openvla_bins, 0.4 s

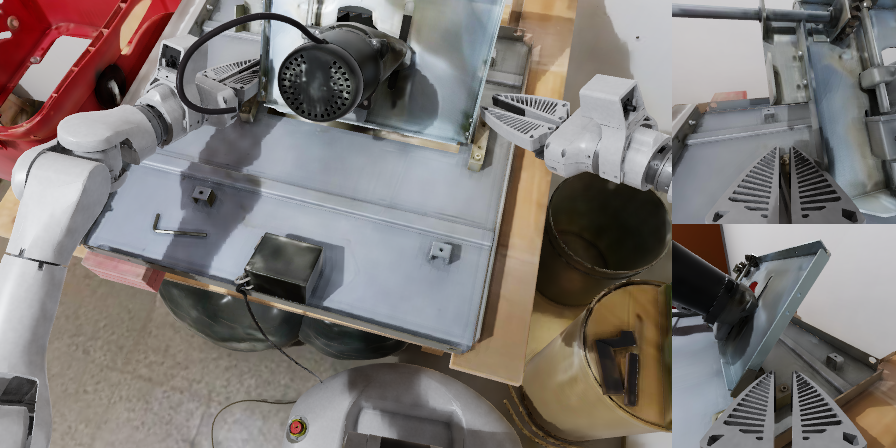R 237 -173 771, -61 -43 67, 72 -64 25, 21. L -128 -260 859, 49 -51 70, 86 42 -29, 12. Camera 827, -9 -43 -90

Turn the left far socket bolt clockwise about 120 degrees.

128 128 128 128 128 128 47 128 129 129 129 128 129 7
